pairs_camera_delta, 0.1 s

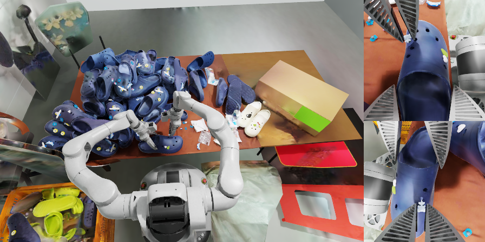R -77 92 1377, -21 70 68, -29 -71 64, 16. L -185 144 1370, 38 50 78, 9 82 -57, 106. Camera 1298, -1 -55 -84

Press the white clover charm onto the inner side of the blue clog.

R: position x=-4 y=+3 z=+0 rotation rx=-0.1 ry=-0.3 rz=+0.2 grip=-14 | L: rotation rx=+0.1 ry=+0.0 rz=+0.0 grip=-7
